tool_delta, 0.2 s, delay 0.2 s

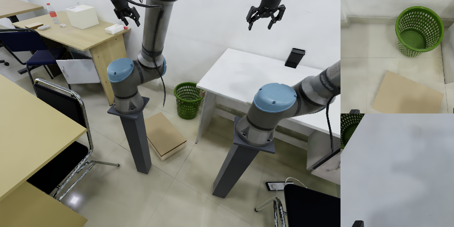R 437 289 859, 7 96 26, 100 -6 -5, 88. L -218 329 1041, 30 91 29, 84 -12 -52, 88. Camera 1314, 0 72 70, 100 0 0

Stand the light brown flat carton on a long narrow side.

R525389602501483481500 L440440595481501516500
